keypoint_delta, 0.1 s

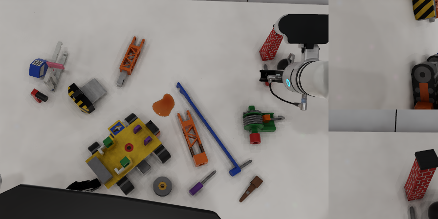R 242 695 367, -2 87 50, 100 2 1, 22. L -146 741 131, 70 52 49, 46 -85 25, 0. Camera 756, 0 93 38, 100 0 0

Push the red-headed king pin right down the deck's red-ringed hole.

R507508498497500500506498501 L500500500500500500500500500
